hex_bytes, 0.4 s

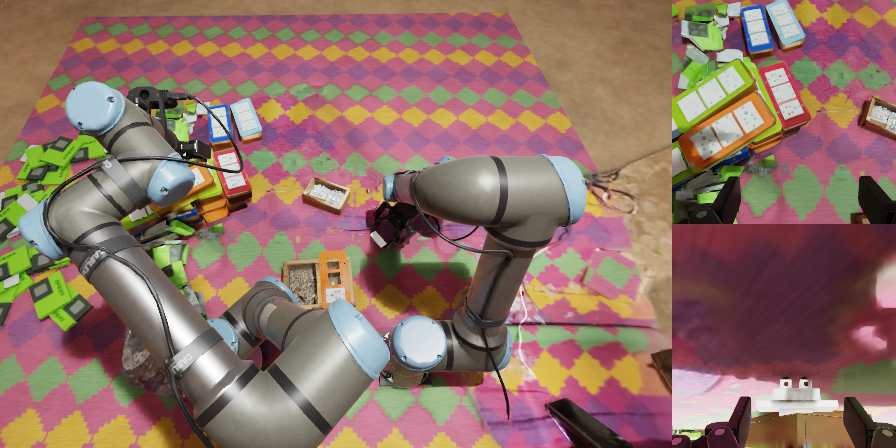R 143 1032 543, -62 64 -45, 58 0 -81, 70. L -338 638 539, 2 88 47, 100 -3 1, 87. Camera 1059, 0 87 50, 100 0 0

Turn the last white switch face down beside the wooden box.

77F7FD7918048857F9CF180080080080080080000B
